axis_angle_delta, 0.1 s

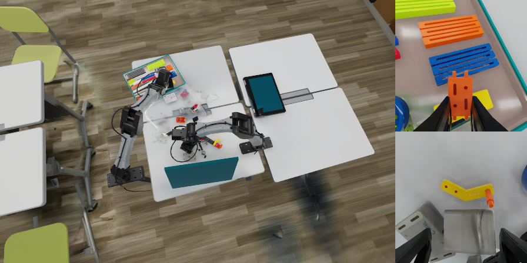R 82 -2 44, -11 9 -99, 72 -68 -14, 71. L 549 47 53, 67 -21 -71, -9 -97 20, 23. Camera -166 31 1160, 28 -9 -96, -23 -97 2

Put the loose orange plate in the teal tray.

right position: 0.0 -0.6 -0.6; rotation: -0.57 0.13 -0.81 1.2; gripper: 7.2
left position: -0.3 0.1 -0.8; rotation: 0.57 0.80 -0.17 0.9; gripper: 1.8
